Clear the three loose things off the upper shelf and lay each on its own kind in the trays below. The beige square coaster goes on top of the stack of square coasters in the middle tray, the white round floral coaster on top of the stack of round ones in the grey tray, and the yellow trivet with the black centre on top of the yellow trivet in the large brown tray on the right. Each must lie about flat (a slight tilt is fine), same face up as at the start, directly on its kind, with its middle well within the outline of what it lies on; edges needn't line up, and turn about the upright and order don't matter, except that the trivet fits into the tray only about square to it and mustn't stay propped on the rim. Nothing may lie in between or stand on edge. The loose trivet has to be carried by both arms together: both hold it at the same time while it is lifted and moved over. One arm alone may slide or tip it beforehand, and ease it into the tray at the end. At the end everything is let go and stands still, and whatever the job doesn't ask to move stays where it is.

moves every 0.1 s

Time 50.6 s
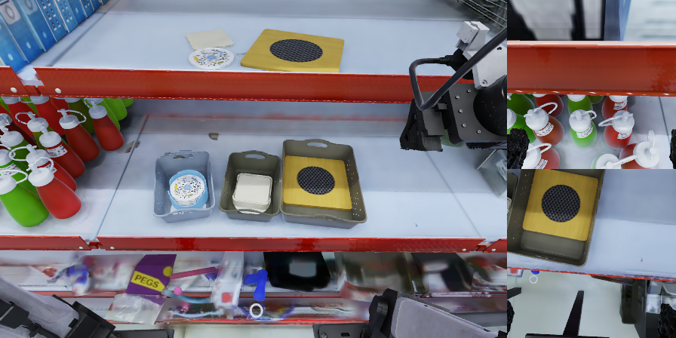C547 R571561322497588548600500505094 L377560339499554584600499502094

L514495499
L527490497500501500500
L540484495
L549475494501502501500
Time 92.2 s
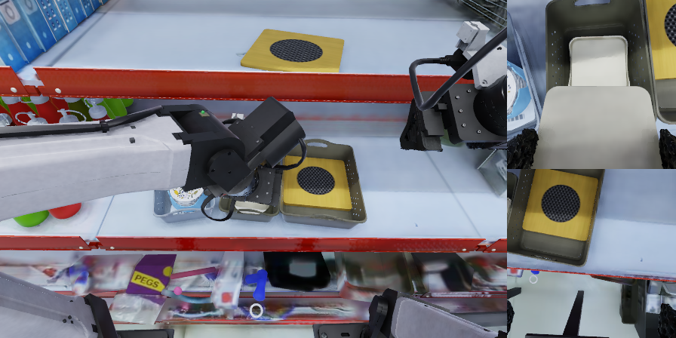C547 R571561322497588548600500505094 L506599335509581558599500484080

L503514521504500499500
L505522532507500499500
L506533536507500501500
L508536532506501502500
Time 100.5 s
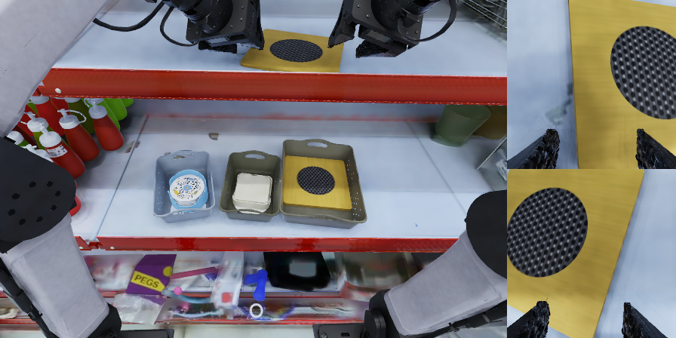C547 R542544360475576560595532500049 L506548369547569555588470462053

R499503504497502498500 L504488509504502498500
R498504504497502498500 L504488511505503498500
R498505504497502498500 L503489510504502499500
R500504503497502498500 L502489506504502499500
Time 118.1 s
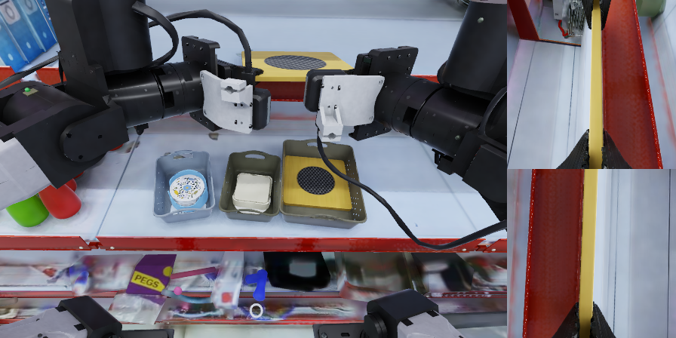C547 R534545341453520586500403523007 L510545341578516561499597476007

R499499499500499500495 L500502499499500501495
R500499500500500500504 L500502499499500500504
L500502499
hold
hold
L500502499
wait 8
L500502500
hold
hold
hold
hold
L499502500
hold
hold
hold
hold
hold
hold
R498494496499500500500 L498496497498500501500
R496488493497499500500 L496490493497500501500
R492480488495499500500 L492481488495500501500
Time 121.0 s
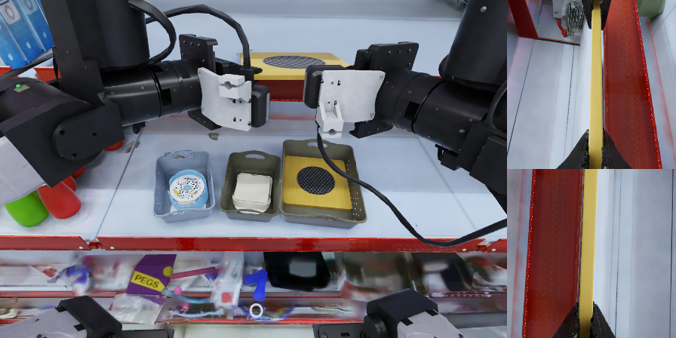C547 R533544340453523585499403526007 L509544339577517561500596473007

R490473484495499500500 L489475484494500501500
R486469477496500500500 L485470477495500501500
R484469472496500500500 L483470472496500501500
R484473468496500500500 L482474468495500502500
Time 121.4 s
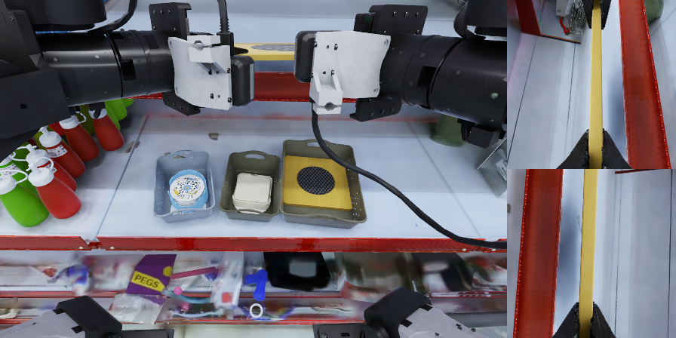C547 R528534333452528583498405531007 L504534332576520561501595468007

R484477467496500500500 L482477467495500502500
R490485474 L488485475496501502500
R492489471497501500500 L490489472496501501500
R493491467497502500500 L491491468496501501500
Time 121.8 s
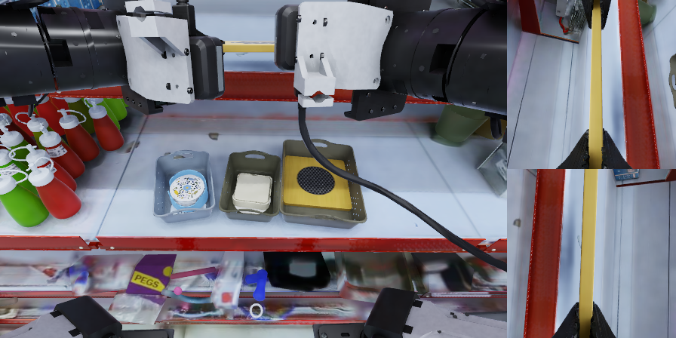C547 R522529323450532581498407535007 L498529322576523561501593463007

R496491472 L492489470
R496496470496502500500 L493495469496500501500
R498504469493504499500 L495502467493501501500
R500505475494504499500 L496502473494500501500
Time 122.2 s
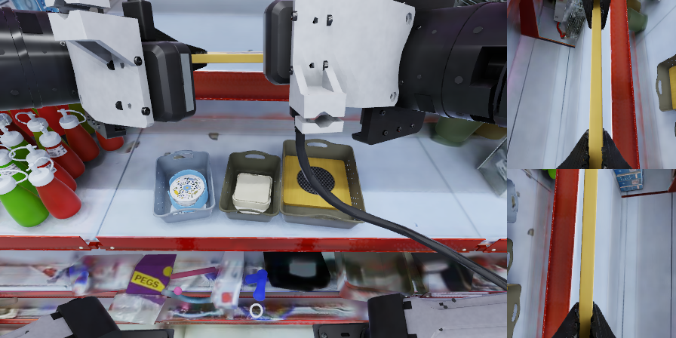C547 R519526311448535578497408540007 L495527310576525560502591459007

R503521491489504499500 L498518488488500501500
R508536505483505498500 L504533503483500501500
R507534507485504498500 L507531506485501501500
R511538508486503498500 L511534508487503501500
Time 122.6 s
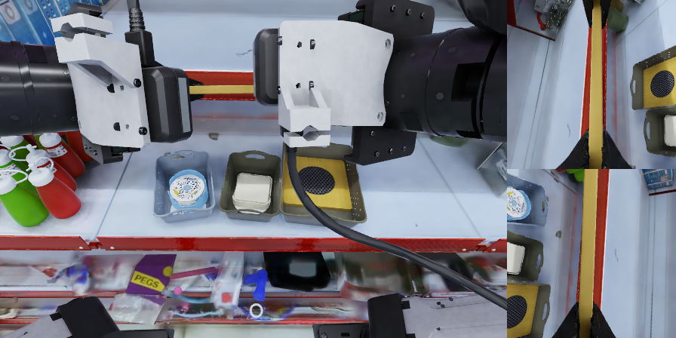C547 R518534310450548572496416554007 L495535309575534556503584446007

R513540509488503499500 L515535510488504501500
R514543511489502499500 L518537512489505500500
R517539513493502499500 L521534514494505500500
R519536514496501499500 L522531515497505499500
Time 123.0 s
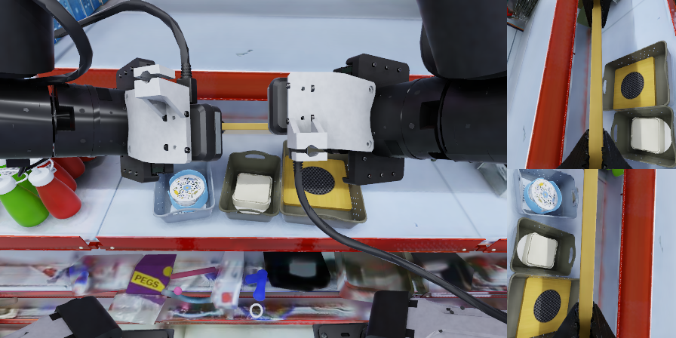C547 R523549313453560565498426567007 L499549312576543549502574432007

R520534515499501500500 L523530516499505499500
R521533515501501500500 L525528517502506499500
R522531516503501500500 L525527517504506499500
R522529516504501500500 L526526518505505499500
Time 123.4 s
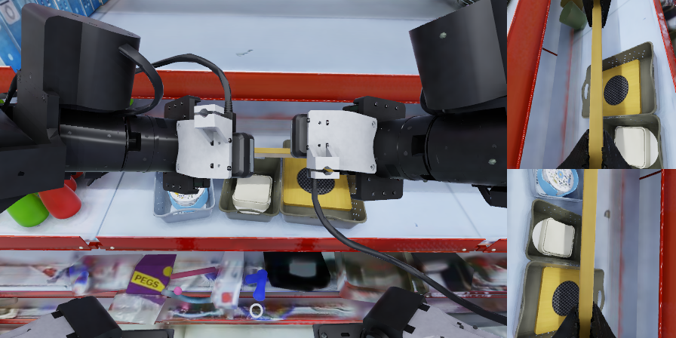C547 R530562317455565562501431573007 L506562317577547543499568427007

R522527516506501500500 L526526520506504499500
R523526516508501500500 L526525520508504499500
R523524517509501500500 L526524520509504499500
R523523518511501500500 L527523521511504499500
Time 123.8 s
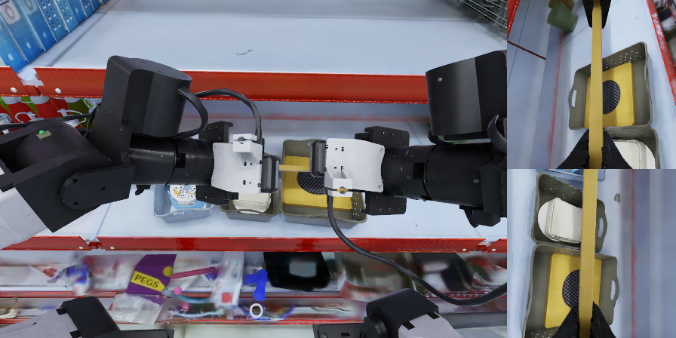C547 R538574320457565562504433574007 L514574321579548539496567426007

R524522520512501499500 L527522522512504499500
R523520521514500499500 L526521523513504498500
R523518524515500499500 L526520525514503498500
R523518526515500498500 L527520526514503498500
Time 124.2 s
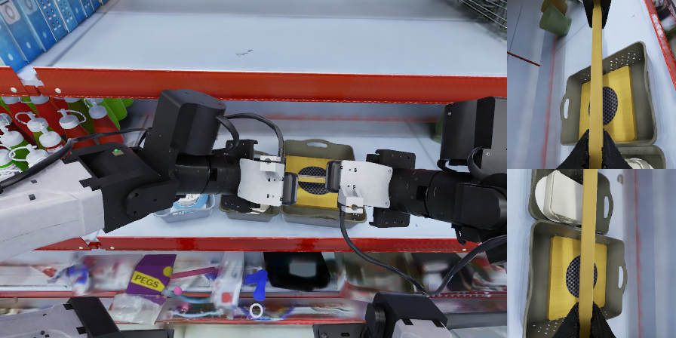C547 R546585324459563566507431572007 L522585326581547537493569428007

R520514525515499498500 L524516525514503498500
R520511527515499498500 L523514527514502498500
R519510528515499497500 L521512527513501498500
R517509528513498498500 L519512526512501498500
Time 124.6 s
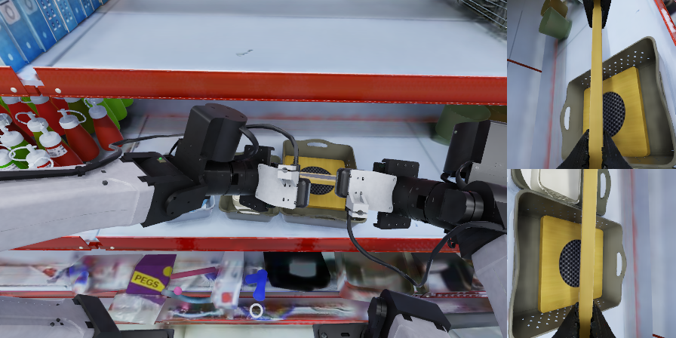C547 R553592329461560570509427567007 L529592332582544537491573432007

R511504523512498498500 L513506520511501498500
R509499522512497498500 L511502519511500498500
R507498521512498498500 L509501517511501499500
R508499520510498499500 L510502517509501499500
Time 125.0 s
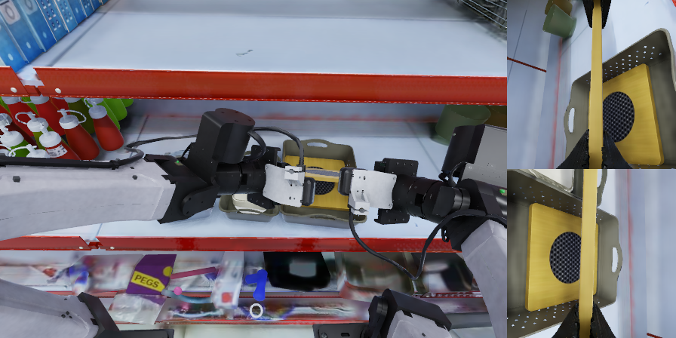C547 R556595334461558572507424565007 L531595336582542539493575435007

R507500518509498499500 L509502515508501499500
R507498516510499499500 L509500514508502499500
R506497515510499499500 L509499513508502500500
R506496515509499500500 L509499513508502500500
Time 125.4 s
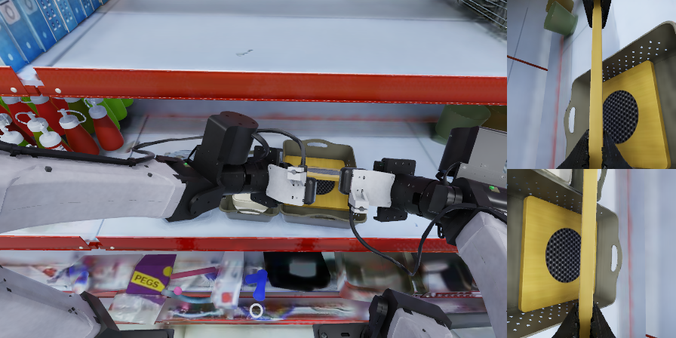C547 R557597337461557573506423564007 L533597339582541540494576436007

R506496515509499499500 L509498513508502500500
R506495513509499499500 L508498511508502500500
R504494510509499500500 L507497509507502500500
R503493508508500500500 L506495507507503500500
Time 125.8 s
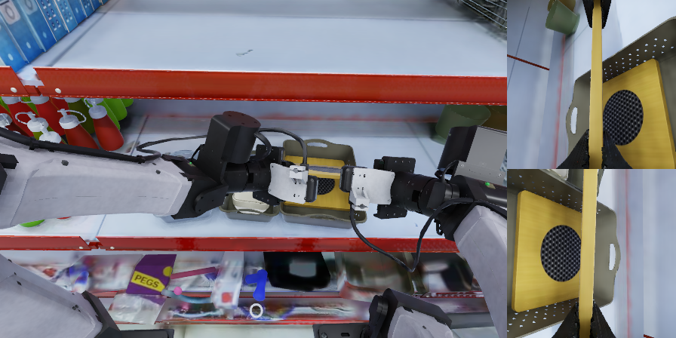C547 R558597339461556573506422563007 L534597341582540541494577437007

R503493507508499500500 L505496506507503500500
R502494507507499500500 L505496505506503500500
R502494507507499500500 L505496505506503500500
R501494506506499500500 L504497504505502500500
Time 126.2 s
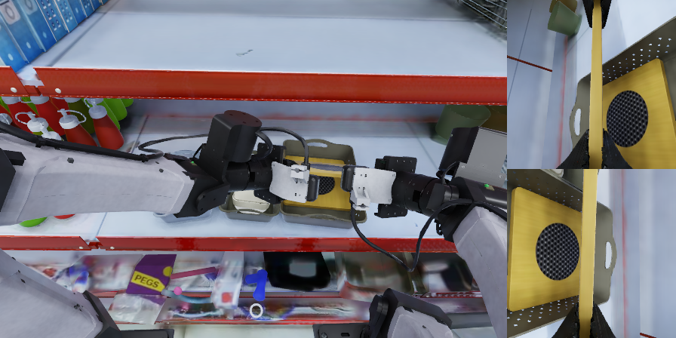C547 R559597339462554575506421561007 L534597342582539542494579439007

R500494504505499500500 L502497502504502500500
R499495503504499500500 L501498501503502500500
R499497501
L501501498
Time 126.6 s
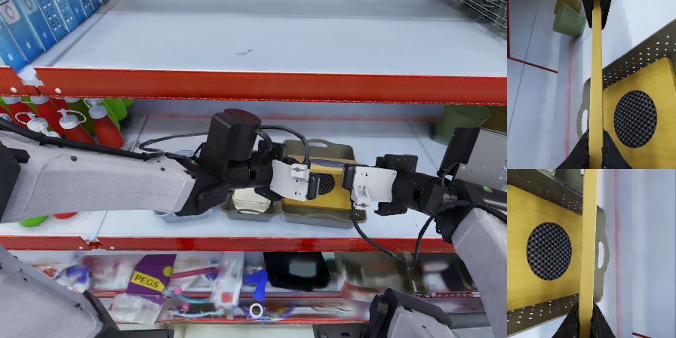C547 R559596341461551577506419558007 L535596343582537543494581441007

L501501497
L501502497
L501502497
L501502497
L501502497
L501502497
L501502497
L500502498
L500502498
L500502498
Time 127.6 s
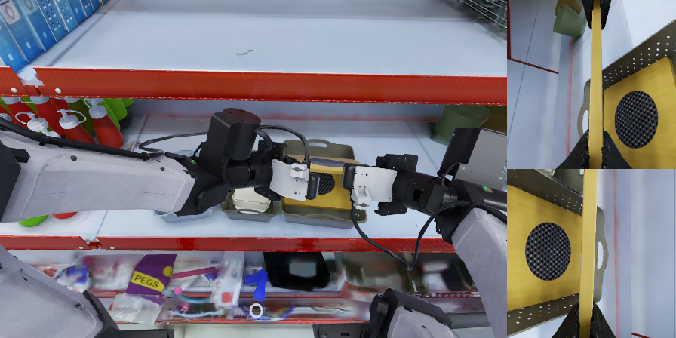C547 R559596341461551577506418558007 L535596343583537542493581442007

L500502498
L500502499
L499502499
L499502499
L500502499
R500506502 L500507503
R501511505500500500500 L501512505500500500500
R502518513 L502520513
R502520521504500499500 L503523519502499500500
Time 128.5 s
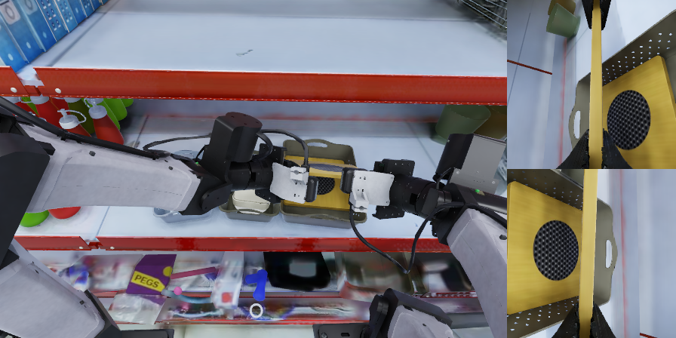C547 R560601341461553575508420560007 L535601344583539540492579439007

R503519527505500498500 L503523524504499499500
R503515531506500498500 L503519528505499499500
R504508530507500497500 L503510527507499498500
R504503528508501497500 L504505525508499498500
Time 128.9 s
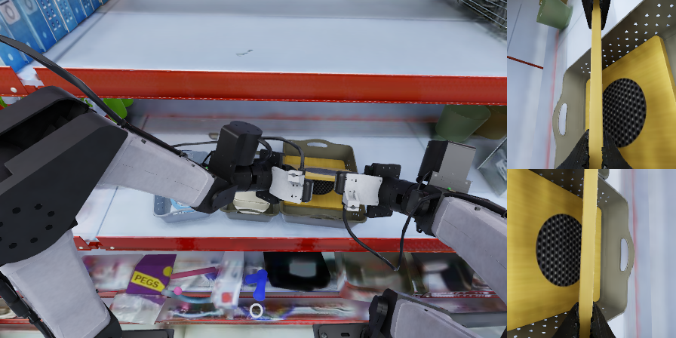C547 R560610348460553574507421561007 L536610351583540540492579439007

R503504521506501498500 L502506518506499499500
R502506518505502498500 L502507515504500499500
R502504512503502498500 L501505510
R502503508502502499500 L501504505
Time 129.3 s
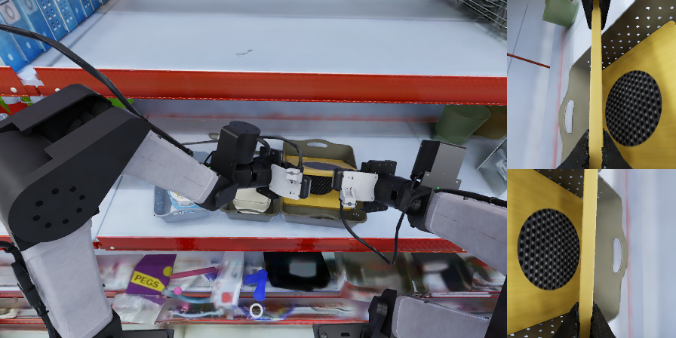C547 R560611353459550576506418557007 L536611355583537541493581442007

R502501506500502499516 L500503503
R502500506500502499516 L500503503
R500502510499502499525 L500502503
R497506512496502499515 L499502504499497500500
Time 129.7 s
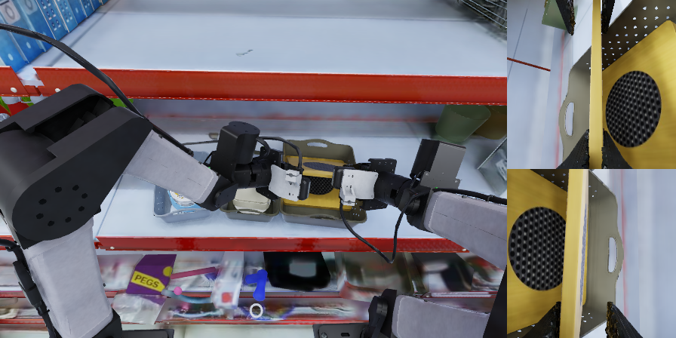C547 R560611354459549577507417556032 L536611355584536540491582444007

R496506514494502499520 L499502504498496500500
R498504514493503498513 L499502504498496500500
R501505513492505497516 L499501504498497500500
R502509511490506497510 L499501504498497500500
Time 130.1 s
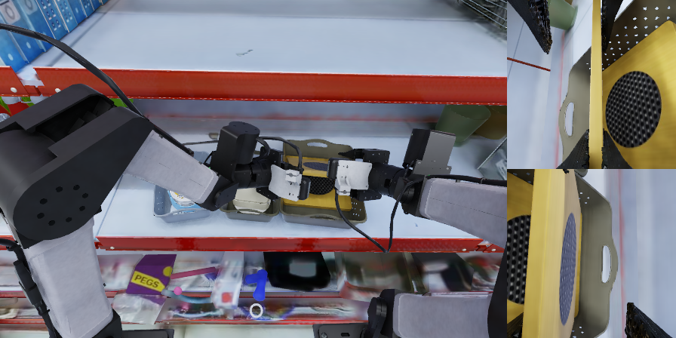C547 R558609359457549576506418557055 L536611355584536540491582444007

R504513506488508496512 L499501504499497500524
R506516502486509495507 L499501503499497500524
R506520497484511493500 L499498503501497500515
R506523494484513492500 L501491503503498498500
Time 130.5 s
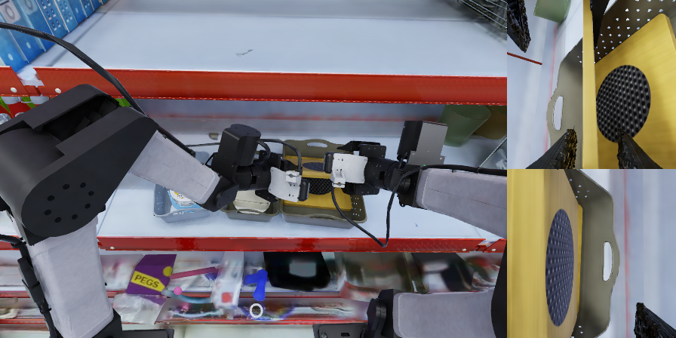C547 R558610361462555575506421561064 L536615355582540541491579440030

R507527490483515490500 L490486494504499498509
R509529487483516489500 L478482484504500498508
R510525488485514490500 L477481484504500498500
R511524487486514490500 L476474481505498497505
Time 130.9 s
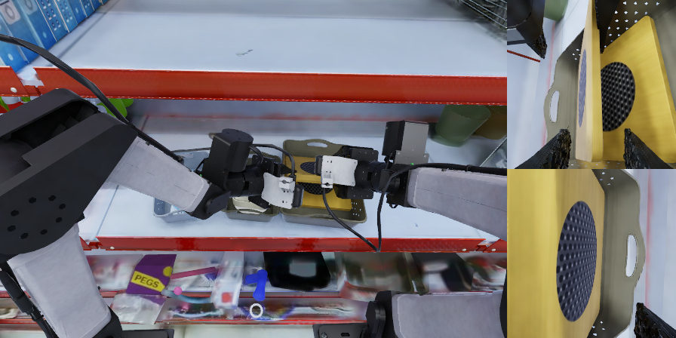C547 R557615360472564572507427568064 L531613350582540542492579440038

R510524487486513489500 L473474479505496497505
R508523487486512490500 L472480477503495498500
R510524486485511490500 L471479477503492499500
R512525486484512489500 L471480477502489499500
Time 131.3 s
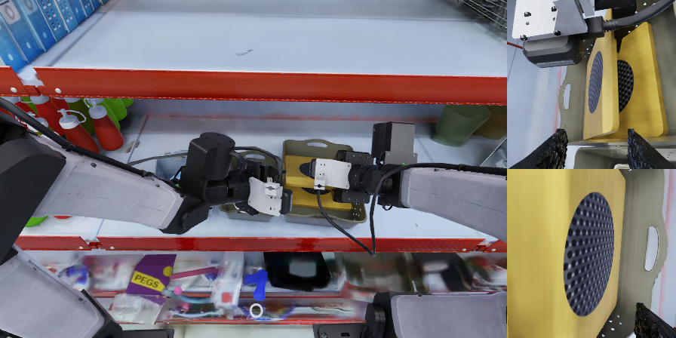C547 R557619358481571568508432573064 L523607343580538547496581441042

R512524486484511489500 L470484474501488500500
R512519488485510490500 L471485473501487500500
R512515489487509491500 L472488475500487500500
R511513490488507491500 L473492478499487501500
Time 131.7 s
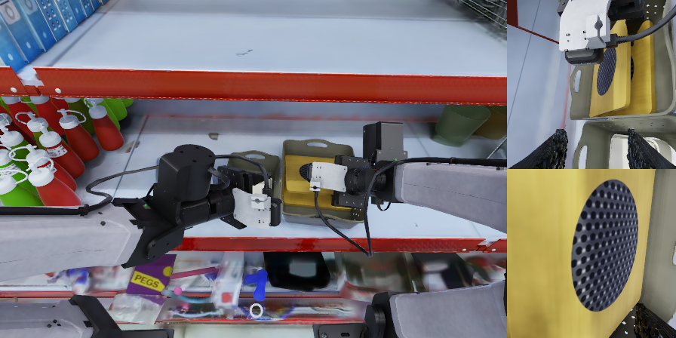C547 R558623356488577562509438578064 L516601334575535556504582443042

R509513489489506492500 L476495482499488501500
R508511490490505493500 L482501489499491502500
R508510487489505493500 L487505495498494502500
R508510485487505493500 L491506499499496502500
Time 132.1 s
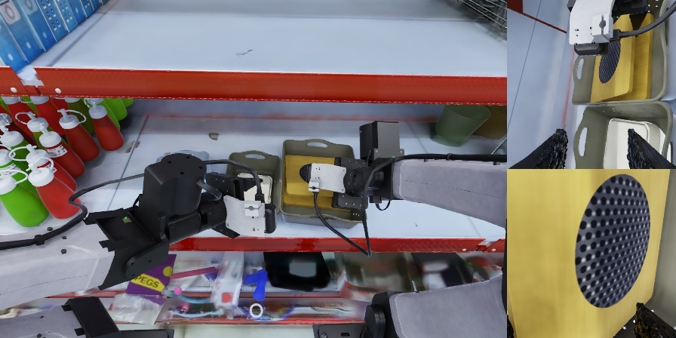C547 R559624355490580559510442581064 L512600330570537561507582443042

R507508482486504493500 L494504499
R507507480486503493500 L496500499
R507507481488503494500 L497499499
R507506481489503494500 L498497499
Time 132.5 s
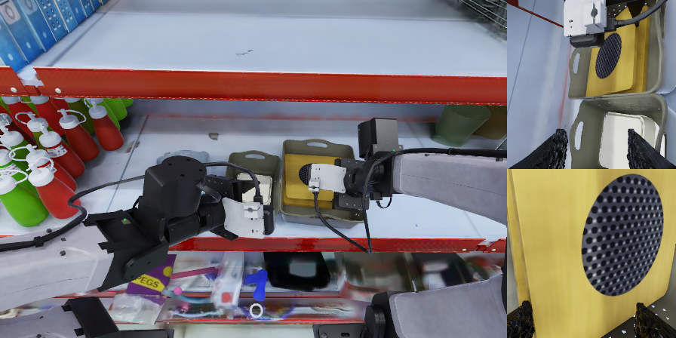C547 R559625353491584553510448585064 L511601330569538562507581442042

R506503482490503494500 L499497500
R506501481490502494500 L500497500
R506499479490502494500
R506499480491502494500 L501498500
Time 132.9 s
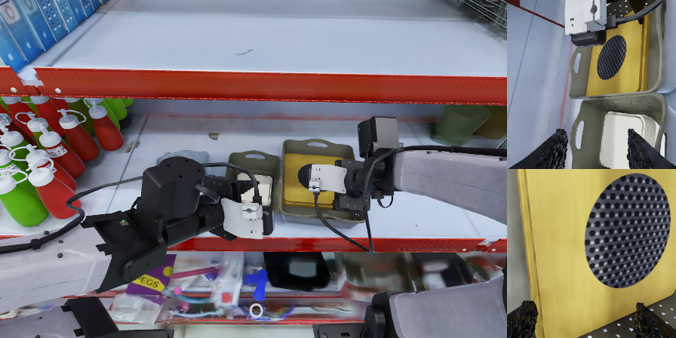C547 R559625351491586550511451586064 L510601330569538562507581442042

R507500483492502494500 L501498500
R507502485493502494500 L501498500
R506502486494502494500 L501497501
R506502487494502494500 L501497501
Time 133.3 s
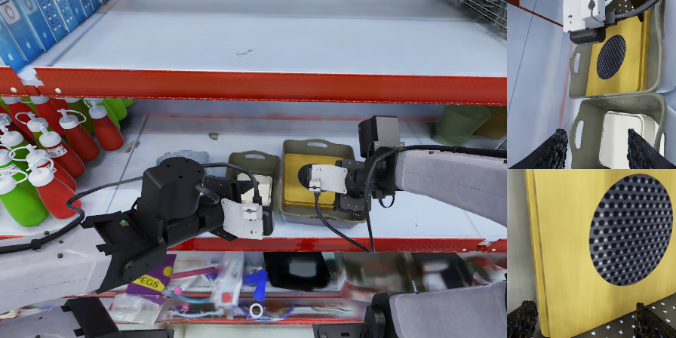C547 R559624350492587549511452587064 L510601330569538562507581442042

R507502487494502494500 L501497501
R506502488494502494500 L501497501
R505502490495501495500 L501498500
R504502493496501497500
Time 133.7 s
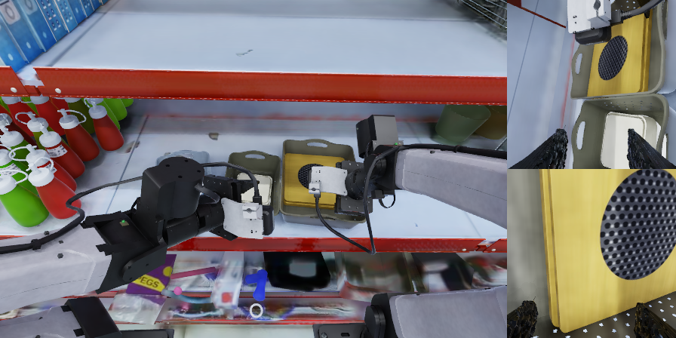C547 R560624348495589546510455589064 L510600330569537562507582443042

R503502495
R501501498
hold
hold
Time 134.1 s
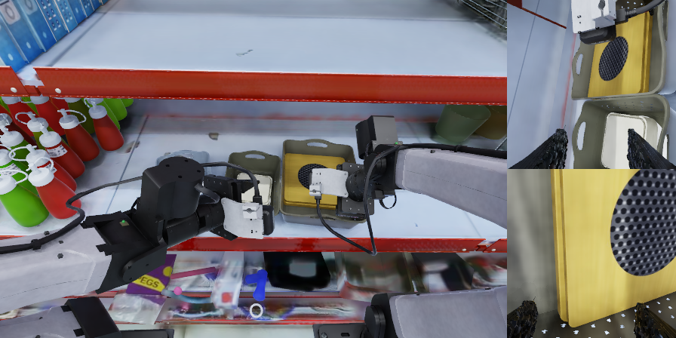C547 R560625346497590544510457590064 L511600330569537562507582443042

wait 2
R499494499504500500491
R499488497507500500491
R499480493511500499487
R499480488512499499491
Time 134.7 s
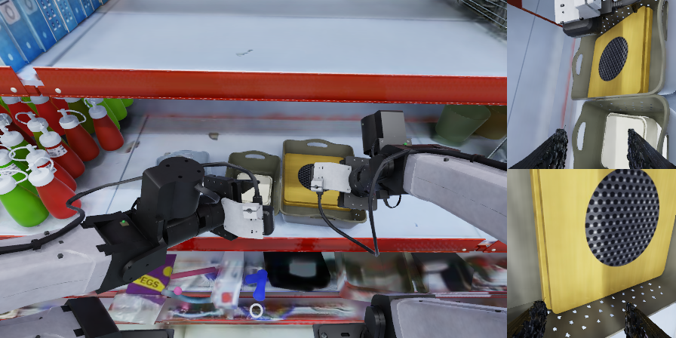C547 R560617347497584554510447584050 L511600330569537562507582443042

R499480480512500498491
R499479475513500498495
R498475469514500498500
R498474466514501497500
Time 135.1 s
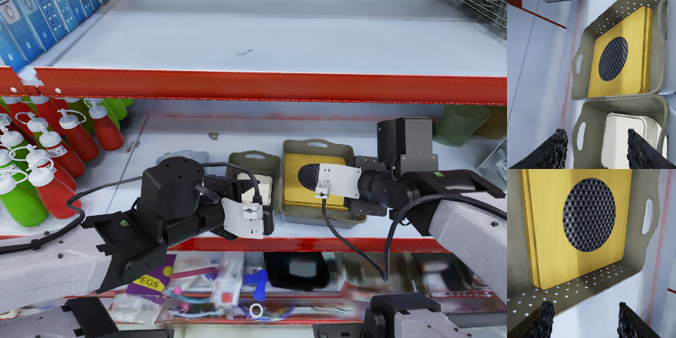C547 R559604341497571570508430571044 L511600330569537562507582443042

R499474465513501497500
R500477464512502497500
R504493475505503497500
R505506486499504497500
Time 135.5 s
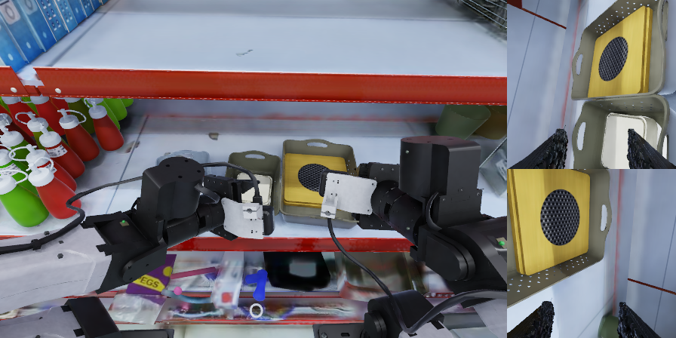C547 R557592331496557582506418557044 L511600330569537562507582443042

R507515496495505497500
R505512500496503498500
R503510502497502499500
R502509502
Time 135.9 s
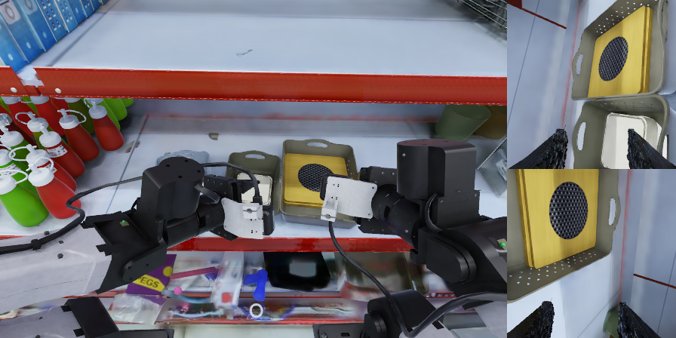C547 R558594330498559581506420559044 L511600330569537562507582443042

R501508502
R501506502
R501503502
R500500502
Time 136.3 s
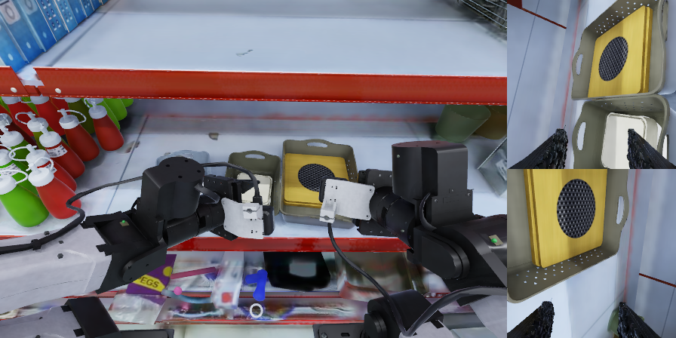C547 R558596330499561579506421561044 L511600330569537562507582443042

R500498502
R499497502
R499497502
R499497502
R500497502
R500498502
